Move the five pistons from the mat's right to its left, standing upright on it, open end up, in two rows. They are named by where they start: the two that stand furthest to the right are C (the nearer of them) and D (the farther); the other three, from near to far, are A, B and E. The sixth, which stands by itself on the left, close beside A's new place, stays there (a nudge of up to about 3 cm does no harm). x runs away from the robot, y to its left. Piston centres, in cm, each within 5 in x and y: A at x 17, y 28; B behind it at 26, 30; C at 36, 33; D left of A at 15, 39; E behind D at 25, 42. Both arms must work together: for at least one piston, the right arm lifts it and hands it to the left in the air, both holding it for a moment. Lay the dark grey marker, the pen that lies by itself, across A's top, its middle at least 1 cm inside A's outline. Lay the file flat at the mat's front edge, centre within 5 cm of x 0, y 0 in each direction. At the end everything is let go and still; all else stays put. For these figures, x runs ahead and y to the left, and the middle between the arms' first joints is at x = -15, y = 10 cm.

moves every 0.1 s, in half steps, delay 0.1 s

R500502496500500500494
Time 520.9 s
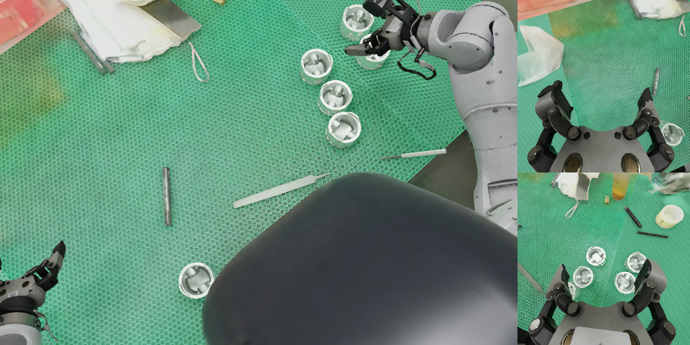C578 R549709373429557541551502586121e610693273 L389708257472559575594499535121e469700171

R501506491502500501494
R506520466504502505500
R511534443505504508500e516514423
R517556414505506510500e516514384
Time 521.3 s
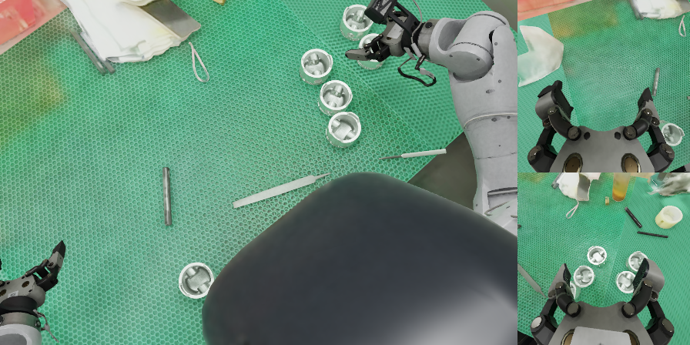C578 R550710369428554544552501585116e610694267 L389708257472559575594499535121e469700171

R523568395507508511500
R525578380506508513500
R525576380505508515500e496484351
R524574382505508515500e504466365
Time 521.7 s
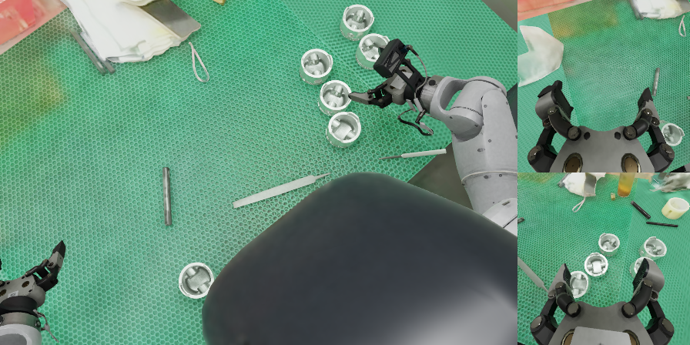C578 R554722349426543551556499583116e610696241 L389708257472559575594499535121e469700171

R527578378506508513500
R520570389504508512500
R518564404500508512500e516452430
R513542436500504507500e537458466
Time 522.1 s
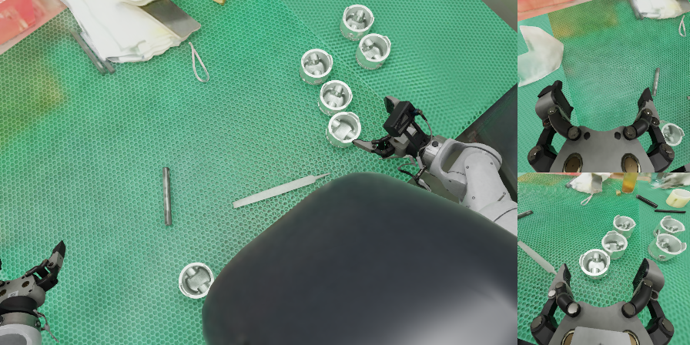C578 R558735329425532558561499579116e608690219 L389708257472559575594499535121e469700171

R509534454499500502500
R504512481
R502508492e521488503
Re522490506
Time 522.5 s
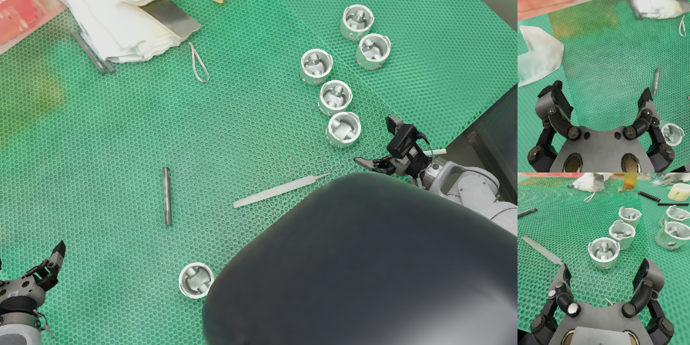C578 R560739322425530559562500578116e612685215 L389708257472559575594499535121e469700171

R499504495
hold
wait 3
R495504504
R490508508
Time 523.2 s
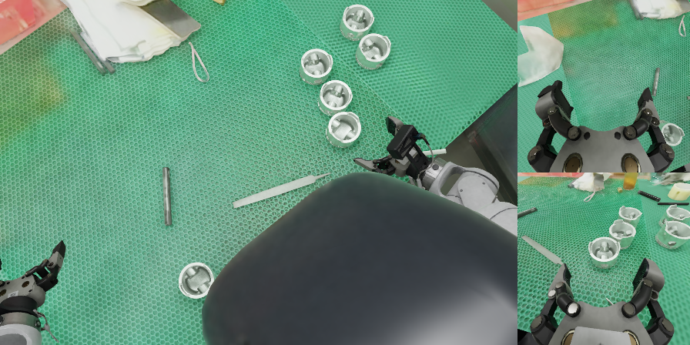C578 R560740321425530559562501579116e614684216 L389708257472559575594499535121e469700171

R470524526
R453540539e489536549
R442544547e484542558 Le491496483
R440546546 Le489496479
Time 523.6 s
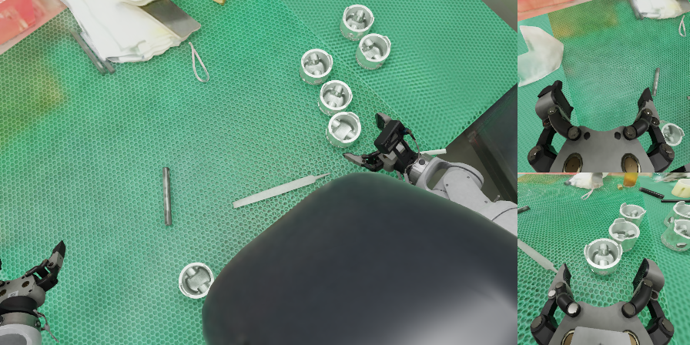C578 R554746326425530559562501578116e613689221 L389707257472559576593499535121e469700170

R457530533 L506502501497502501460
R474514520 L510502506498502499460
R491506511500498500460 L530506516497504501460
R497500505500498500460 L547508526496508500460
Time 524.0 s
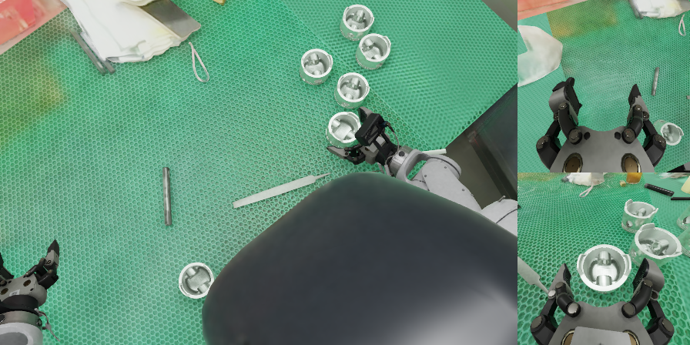C578 R547751331425530559562501579110e609694228 L391708258473560575594499535083e468700168

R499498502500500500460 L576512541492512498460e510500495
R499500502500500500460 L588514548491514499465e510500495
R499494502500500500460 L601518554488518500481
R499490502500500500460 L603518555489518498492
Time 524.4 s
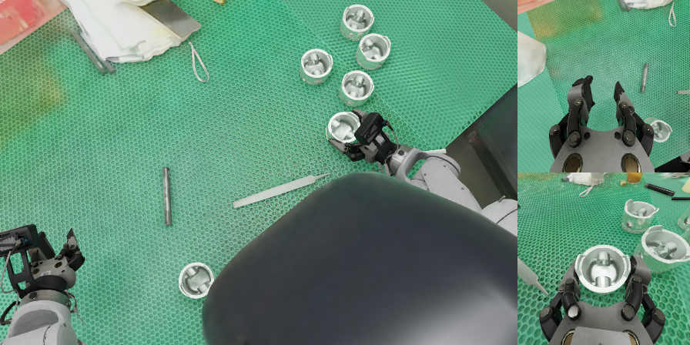C578 R546751332425530558562501579083e609694228 L405711266479565573596501527032e471700168

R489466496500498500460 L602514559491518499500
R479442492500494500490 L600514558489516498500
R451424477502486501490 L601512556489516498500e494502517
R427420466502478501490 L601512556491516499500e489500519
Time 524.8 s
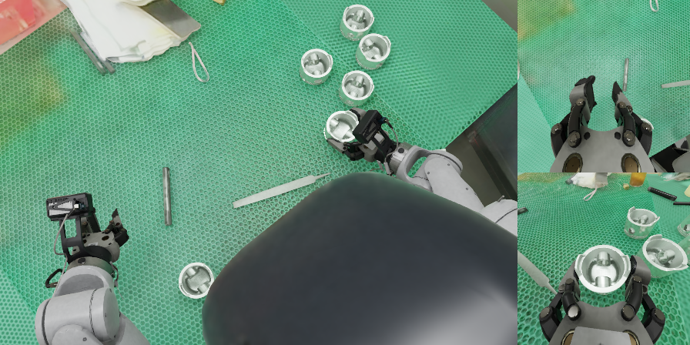C578 R543745330423532556559501581083e610693227 L425715276487571569599501517028e474701173

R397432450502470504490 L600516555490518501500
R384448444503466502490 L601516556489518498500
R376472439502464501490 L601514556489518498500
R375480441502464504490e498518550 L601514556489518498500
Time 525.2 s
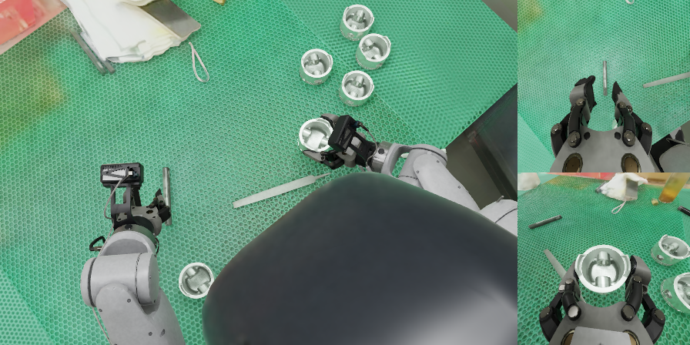C578 R524735320414532539541501591083e610693228 L445718287495576565600502505028e474701179

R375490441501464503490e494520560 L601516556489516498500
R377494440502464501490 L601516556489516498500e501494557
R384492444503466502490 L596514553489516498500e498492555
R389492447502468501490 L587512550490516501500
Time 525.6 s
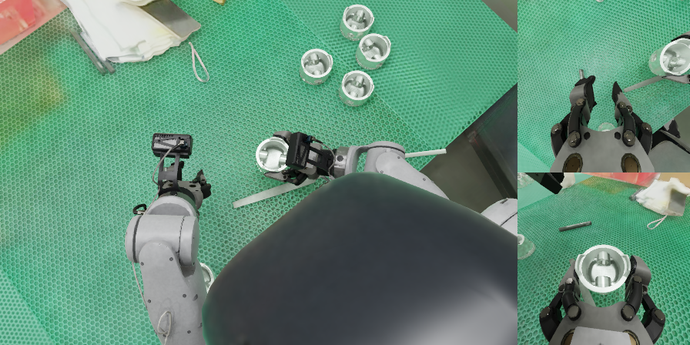C578 R500734307406531516518501598083e607698238 L465721298503581559600500494028e476700189

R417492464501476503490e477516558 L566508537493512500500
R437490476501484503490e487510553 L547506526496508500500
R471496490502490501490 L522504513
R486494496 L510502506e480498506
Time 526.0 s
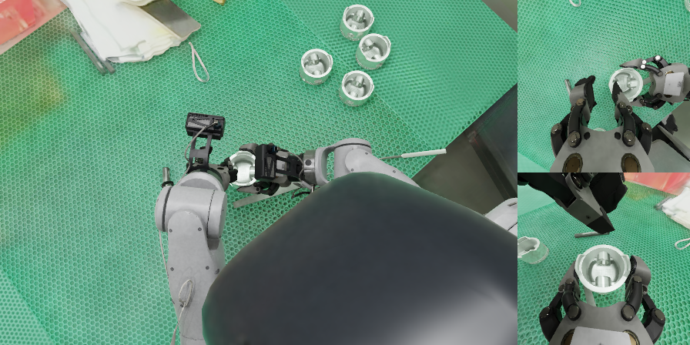C578 R486734300405531502503501600083e602701247 L477723305507583555599500487028e477699197

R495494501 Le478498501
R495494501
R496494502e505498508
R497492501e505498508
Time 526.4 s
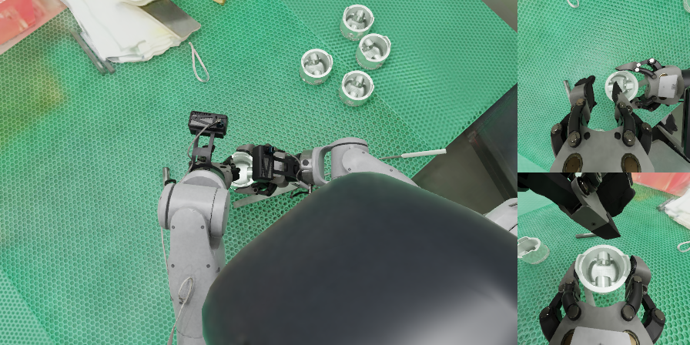C578 R485735300405531501502501600083e602701248 L478723305507584554599500487028e475698197

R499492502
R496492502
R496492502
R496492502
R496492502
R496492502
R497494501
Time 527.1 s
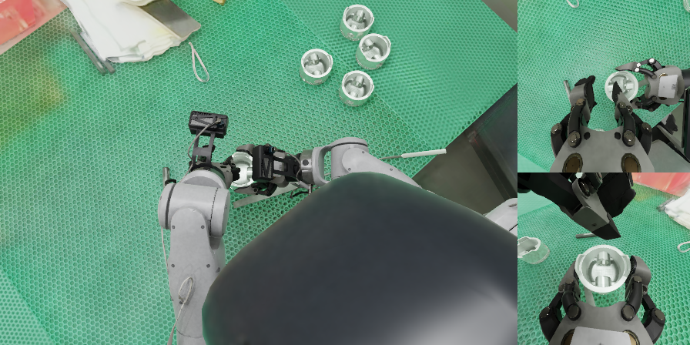C578 R485734300405531501501501600083e603701249 L478723305507584554599500487028e475698197

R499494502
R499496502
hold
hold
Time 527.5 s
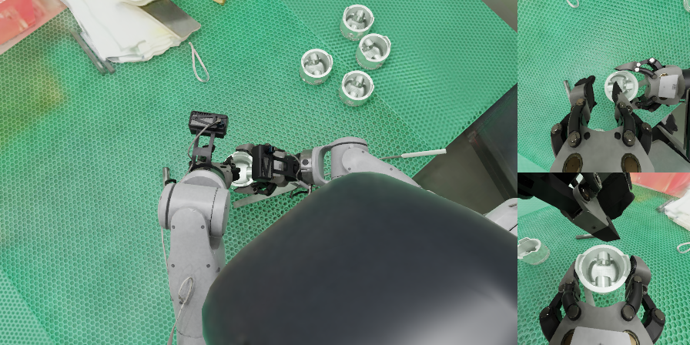C578 R485734300405530501501501600083e603701249 L478723305507584554599500487028e475698197

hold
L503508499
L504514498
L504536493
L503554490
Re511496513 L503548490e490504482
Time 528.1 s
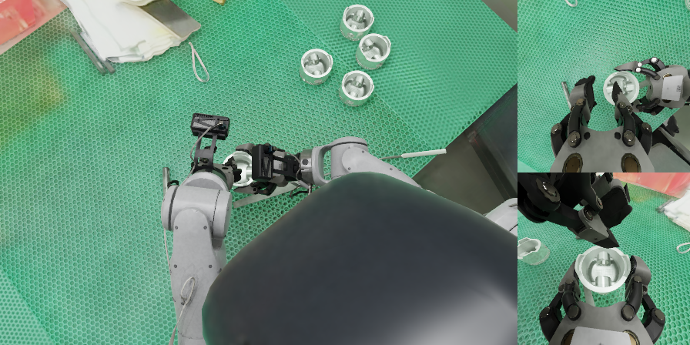C578 R485734300405530501501501600083e603701249 L478727305507583555599500487028e474699196

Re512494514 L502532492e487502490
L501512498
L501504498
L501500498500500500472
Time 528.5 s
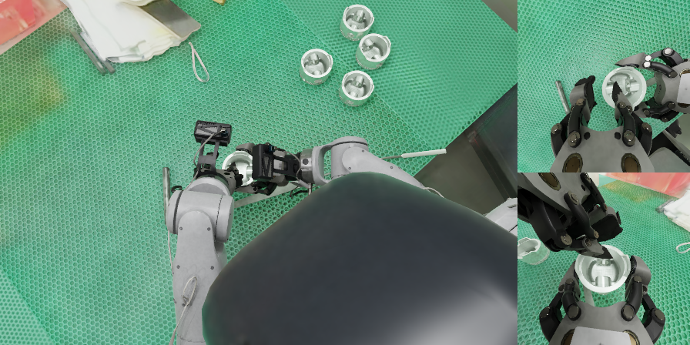C578 R485734300405531501501501600083e604700251 L479733304507584554599500487028e473699193

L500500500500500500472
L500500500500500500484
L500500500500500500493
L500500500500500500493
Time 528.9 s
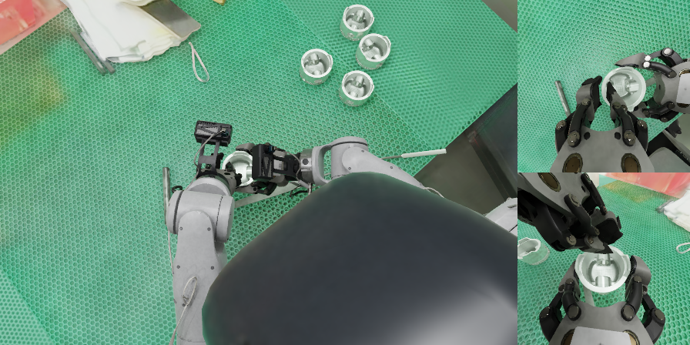C578 R485734300405530501501501600083e604700251 L479733304507584554599500487007e473699193

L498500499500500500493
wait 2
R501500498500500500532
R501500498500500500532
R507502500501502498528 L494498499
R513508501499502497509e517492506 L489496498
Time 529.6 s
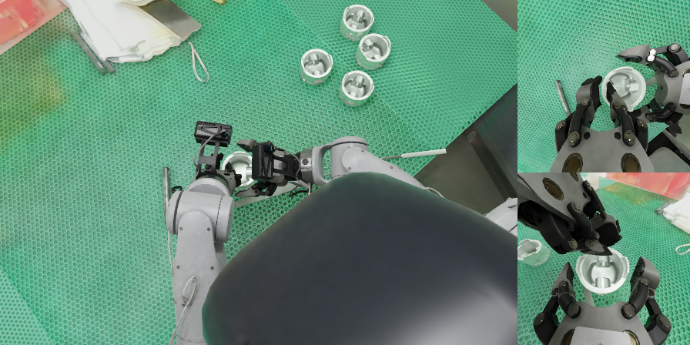C578 R485733300404529501502500600109e605700251 L479733304507584554599500487007e473699193

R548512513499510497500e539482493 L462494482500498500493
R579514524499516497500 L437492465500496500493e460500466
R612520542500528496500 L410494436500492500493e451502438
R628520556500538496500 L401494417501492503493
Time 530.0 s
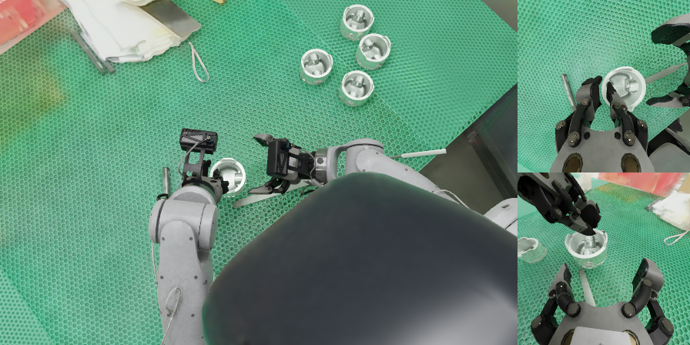C578 R495732304405529510511500599114e611696248 L470733298507584554599499488007e468699187

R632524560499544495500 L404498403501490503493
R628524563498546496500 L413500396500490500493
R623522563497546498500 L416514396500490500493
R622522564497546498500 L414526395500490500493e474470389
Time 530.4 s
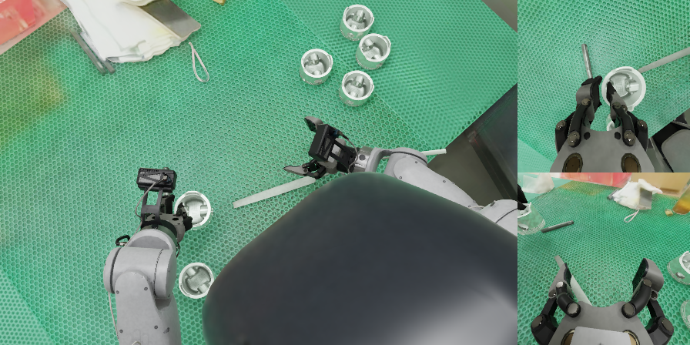C578 R519735318413529539541500591114e620690237 L452733279504584554600500494007e462698169

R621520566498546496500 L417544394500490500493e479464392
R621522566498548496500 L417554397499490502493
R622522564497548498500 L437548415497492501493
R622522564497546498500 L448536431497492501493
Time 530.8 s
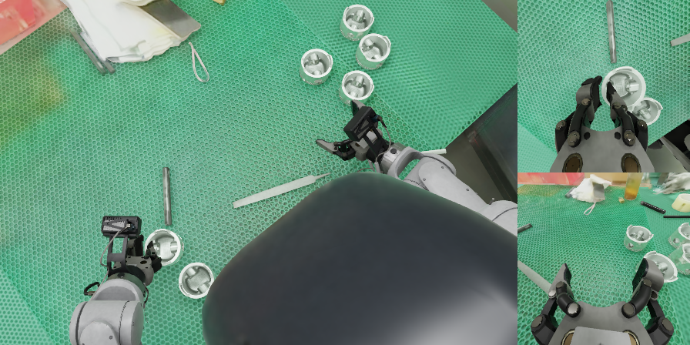C578 R541736332430529565568500573114e619687228 L436741259500583555600500500007e459692150

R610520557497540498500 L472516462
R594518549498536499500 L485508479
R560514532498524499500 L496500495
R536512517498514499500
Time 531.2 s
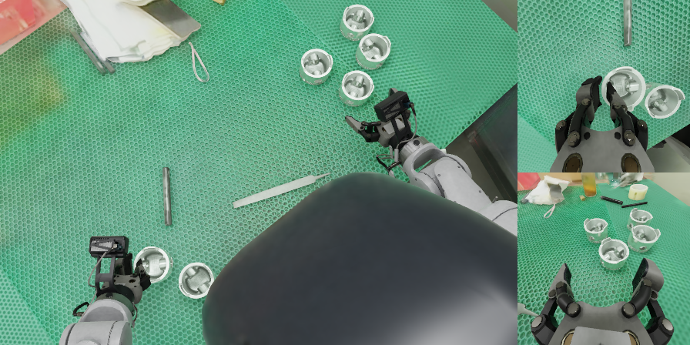C578 R560738343450529581585501552114e616688225 L430745252499584554600500502007e459689143

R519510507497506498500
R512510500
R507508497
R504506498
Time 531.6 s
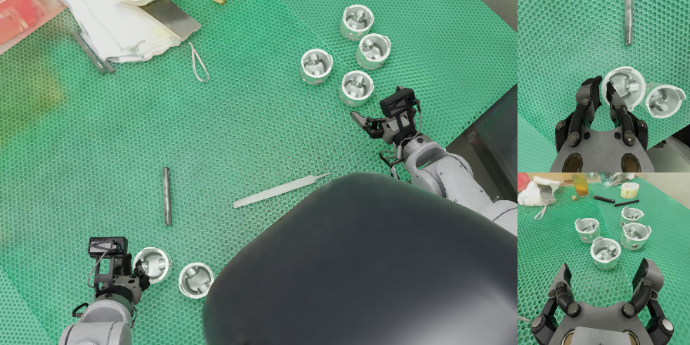C578 R563739345453530583587501549114e615689224 L430745252499584554600500503007e459689143

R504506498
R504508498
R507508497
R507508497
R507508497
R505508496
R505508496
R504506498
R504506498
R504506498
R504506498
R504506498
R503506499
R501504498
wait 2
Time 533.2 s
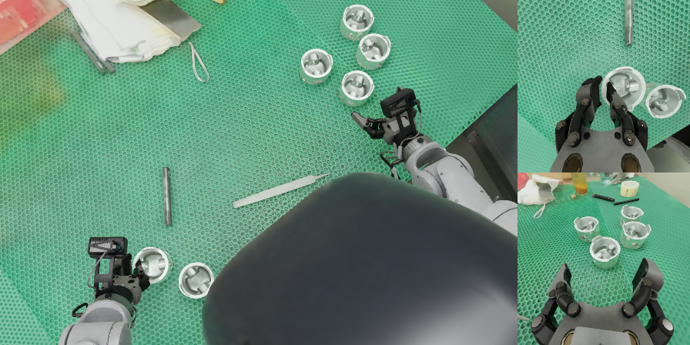C578 R564739345454531583587501549114e615689225 L430745252499584555600500503007e459689143

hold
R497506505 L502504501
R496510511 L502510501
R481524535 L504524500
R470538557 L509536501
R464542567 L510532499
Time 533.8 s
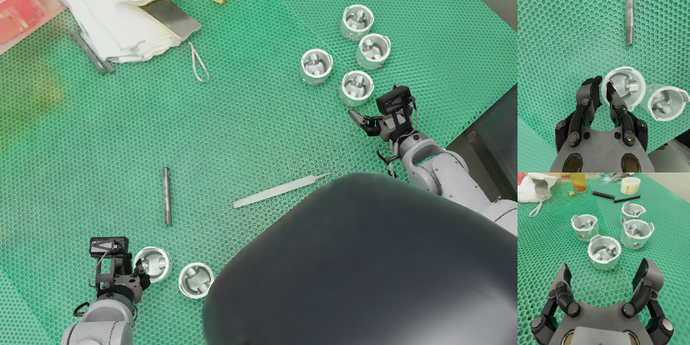C578 R562744348454531583587501548114e613692229 L430747252498583555600500503007e459689143

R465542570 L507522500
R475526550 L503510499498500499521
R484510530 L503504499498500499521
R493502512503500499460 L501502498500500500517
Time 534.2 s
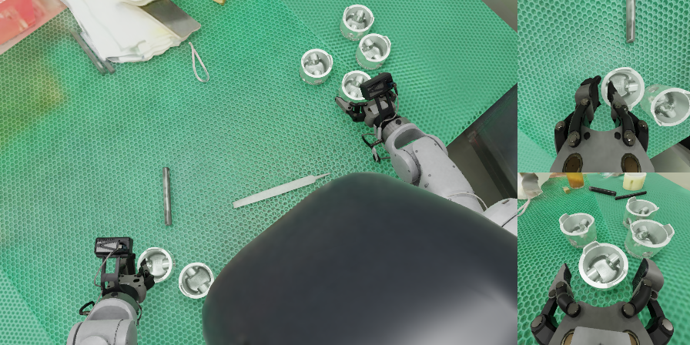C578 R557751359454531583587501548114e608698239 L431750252499584555600500503017e460690144

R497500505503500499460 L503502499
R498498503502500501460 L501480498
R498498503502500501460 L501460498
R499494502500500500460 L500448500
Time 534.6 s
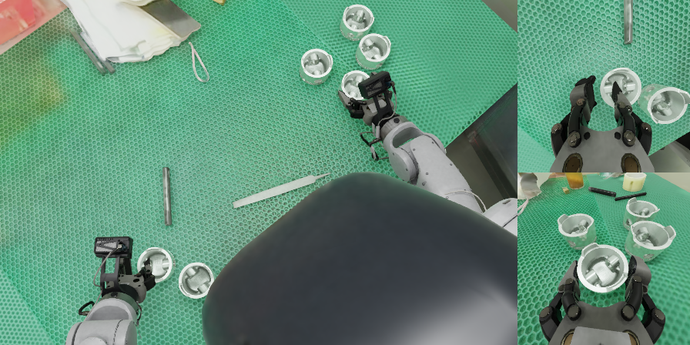C578 R556751360454531583588500548084e607698240 L431747252499584555600500503027e460690144

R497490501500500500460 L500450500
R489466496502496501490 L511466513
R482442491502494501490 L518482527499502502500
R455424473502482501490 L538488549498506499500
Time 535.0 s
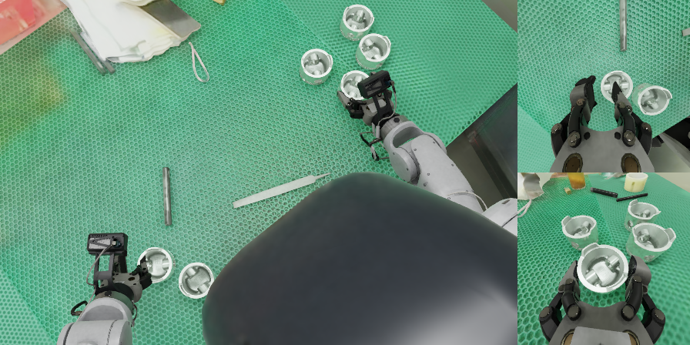C578 R555748359453532582587500550084e608697239 L432739254498584555600500503027e459690145

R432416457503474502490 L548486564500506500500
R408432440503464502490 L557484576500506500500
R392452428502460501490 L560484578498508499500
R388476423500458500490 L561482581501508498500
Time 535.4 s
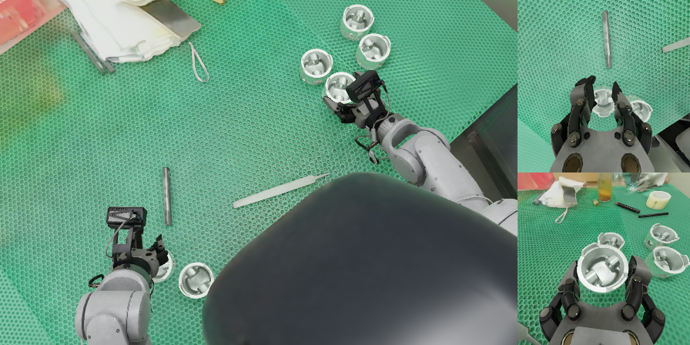C578 R541735349437531571575501566084e613694237 L442736267500584554600500499027e459694156

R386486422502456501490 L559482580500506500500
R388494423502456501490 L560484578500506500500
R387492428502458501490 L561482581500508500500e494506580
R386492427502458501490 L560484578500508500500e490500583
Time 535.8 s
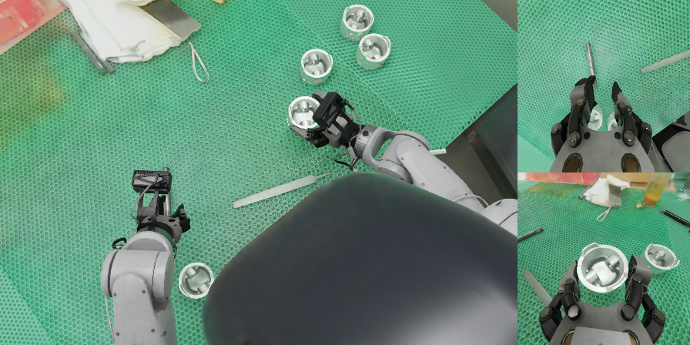C578 R519734333419532549552501586084e614694241 L453732283503584555600500495027e460698172

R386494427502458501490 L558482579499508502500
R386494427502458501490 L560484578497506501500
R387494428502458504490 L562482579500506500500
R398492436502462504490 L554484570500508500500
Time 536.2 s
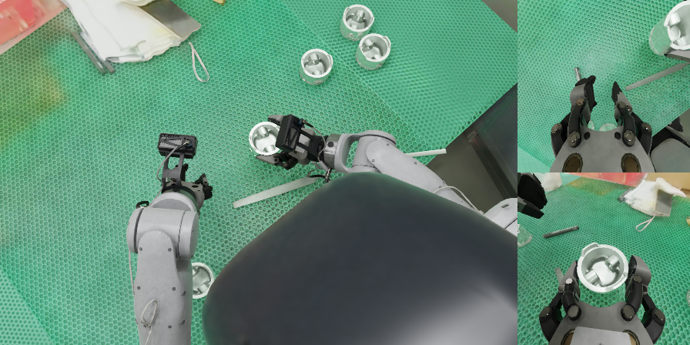C578 R497735317408532523524501597084e609698250 L465728299505584555600500491027e460698188

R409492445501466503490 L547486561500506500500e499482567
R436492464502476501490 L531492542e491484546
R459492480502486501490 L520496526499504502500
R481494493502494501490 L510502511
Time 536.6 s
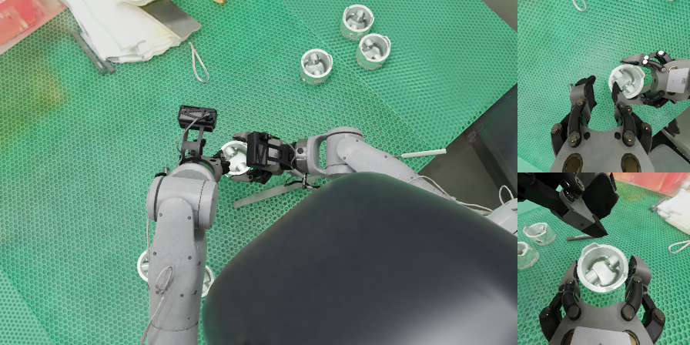C578 R482734307405531503503501600084e602701257 L473725309507583555599500488027e461695199

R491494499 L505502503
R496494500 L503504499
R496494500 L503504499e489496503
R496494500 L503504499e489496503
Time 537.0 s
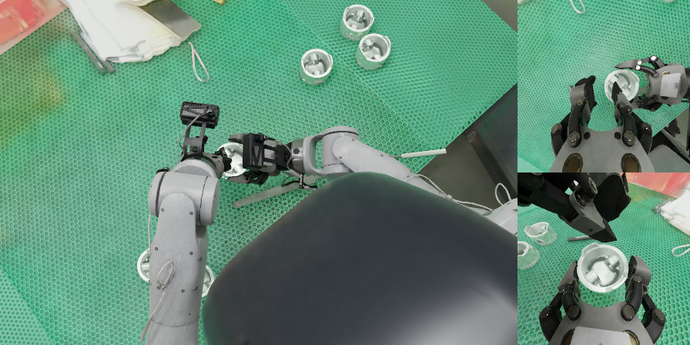C578 R481735306405532502502500600084e601701258 L474724310507583555599500487027e460695201

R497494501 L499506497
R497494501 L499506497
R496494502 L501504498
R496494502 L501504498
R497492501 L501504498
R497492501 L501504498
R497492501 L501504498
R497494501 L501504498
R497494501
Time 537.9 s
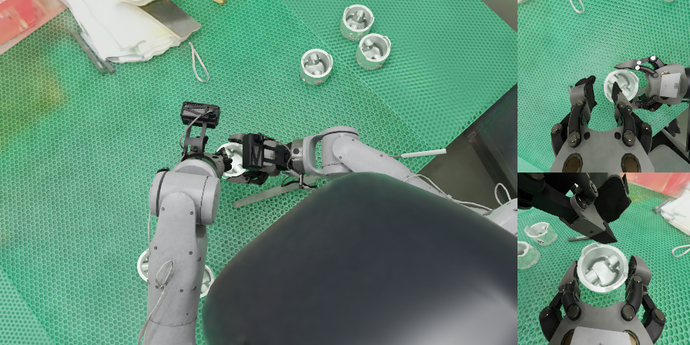C578 R481735306405532502502500600084e601701258 L474725310507583555599500487027e459694201

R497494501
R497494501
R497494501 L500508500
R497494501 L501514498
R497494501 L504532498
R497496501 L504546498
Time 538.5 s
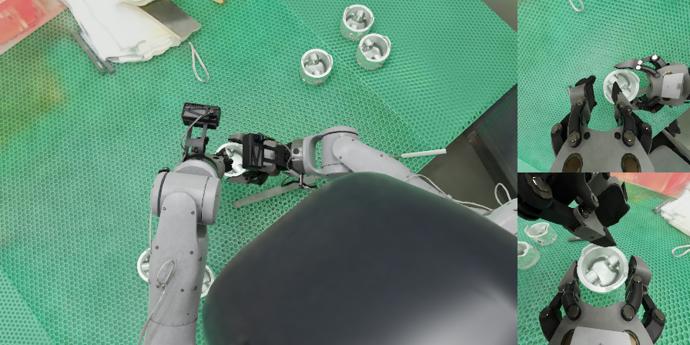C578 R481734306405532502502500600084e601701258 L474727310507583555599500487027e459695200

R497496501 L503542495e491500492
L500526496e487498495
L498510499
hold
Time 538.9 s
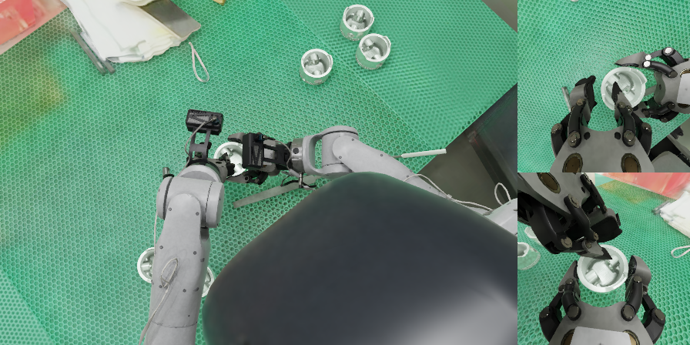C578 R480734306405531502502500600084e601701258 L475734310507584554599500487027e458695199

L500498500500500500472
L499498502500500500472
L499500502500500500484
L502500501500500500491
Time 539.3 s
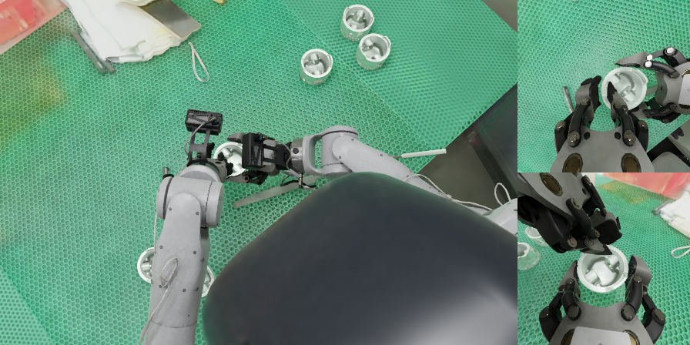C578 R480734306405531502502500600084e601701258 L474734310507584554599500487010e458695199

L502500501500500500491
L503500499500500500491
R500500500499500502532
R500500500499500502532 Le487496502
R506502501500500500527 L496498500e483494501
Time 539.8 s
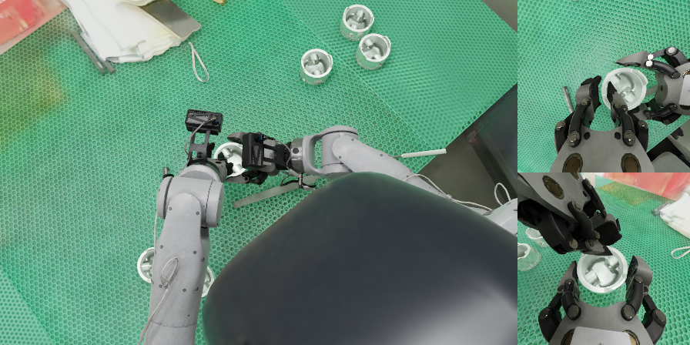C578 R480733306405530502502500600096e601701258 L475734310507584554599500487009e458695199

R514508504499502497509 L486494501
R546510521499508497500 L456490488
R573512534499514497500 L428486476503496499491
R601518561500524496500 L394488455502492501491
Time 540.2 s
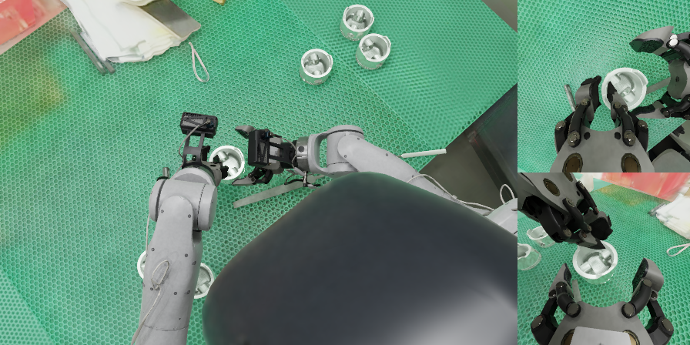C578 R485732309404529504505501600114e604700257 L469734307507584554599500487009e454694196

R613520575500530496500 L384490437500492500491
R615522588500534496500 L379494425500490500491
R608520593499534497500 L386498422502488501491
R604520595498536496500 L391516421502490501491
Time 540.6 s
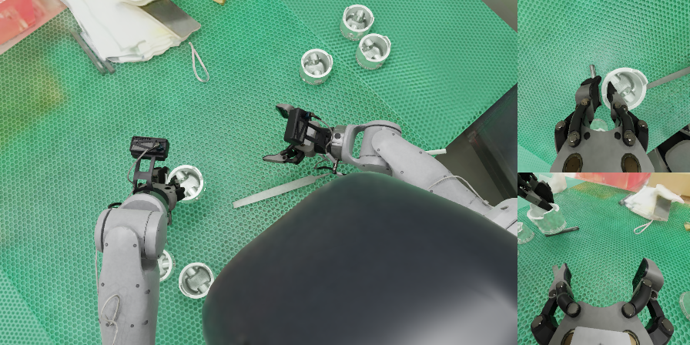C578 R504734324407529524526500597114e613696253 L447733294504584554600500493009e445692183

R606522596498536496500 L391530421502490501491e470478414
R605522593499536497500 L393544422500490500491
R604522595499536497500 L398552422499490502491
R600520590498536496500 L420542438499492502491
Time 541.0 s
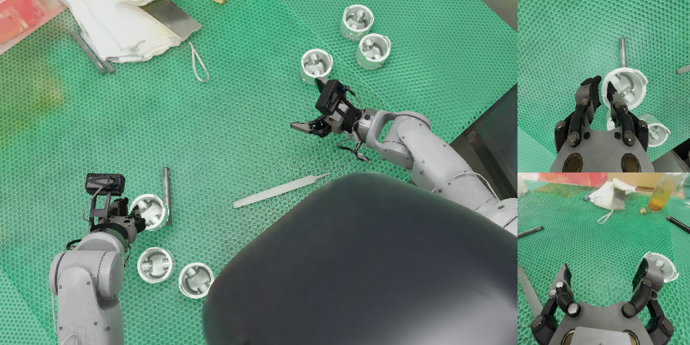C578 R524736343416529547549500587114e615695251 L426740279501584555600500499009e440688167

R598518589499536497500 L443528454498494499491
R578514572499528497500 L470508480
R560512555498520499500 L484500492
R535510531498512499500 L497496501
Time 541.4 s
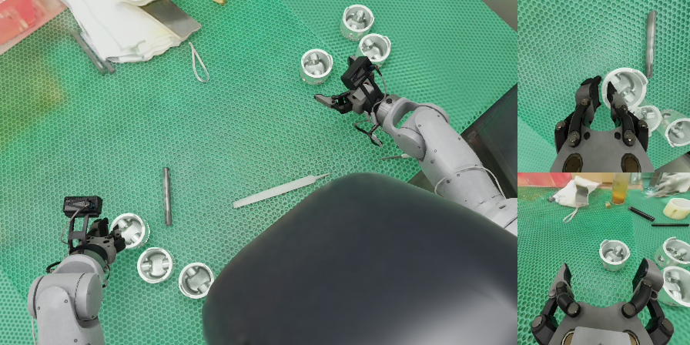C578 R540738359428529563566501575114e614695251 L416745271499584554600500502009e438686161

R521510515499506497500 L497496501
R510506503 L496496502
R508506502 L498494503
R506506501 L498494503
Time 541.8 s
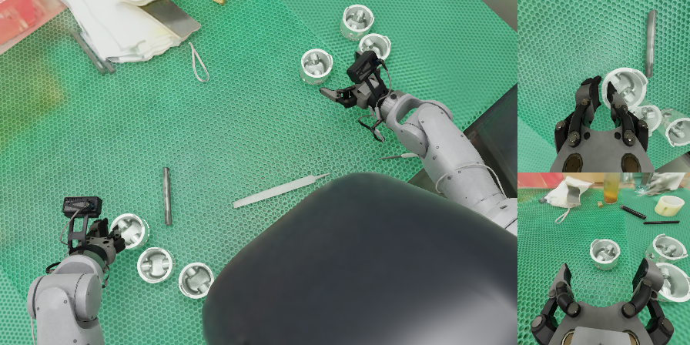C578 R542738362431530566569501573114e614695252 L416745271499584554600500502009e438686161

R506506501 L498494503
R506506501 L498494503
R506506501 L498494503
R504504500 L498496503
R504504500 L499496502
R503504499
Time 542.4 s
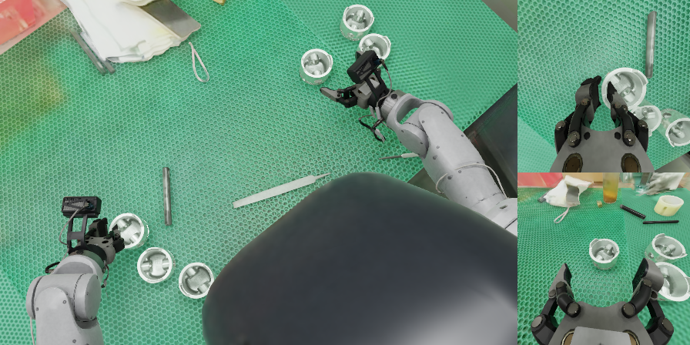C578 R543739362431530566569500572114e613696252 L416745271499584554600500502009e438686161

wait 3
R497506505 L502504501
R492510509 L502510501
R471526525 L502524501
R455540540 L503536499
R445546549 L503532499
